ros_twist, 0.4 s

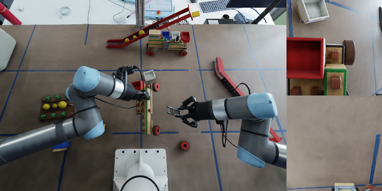R 285 -186 121, 8 59 -80, -99 12 -1, 32. L 363 -27 128, 2 -64 -77, -13 -77 63, 32. Camera 184 -5 699, 32 -2 -95, -3 -100 1

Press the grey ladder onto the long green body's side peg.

right_twist: {linear: {x: 0.012, y: 0.133, z: 0.026}, angular: {x: 0.26, y: -0.13, z: 0.09}}
right_gripper: {position: 0.000}
left_twist: {linear: {x: 0.000, y: 0.000, z: 0.000}, angular: {x: 0.00, y: 0.00, z: 0.00}}
left_gripper: {position: 0.000}
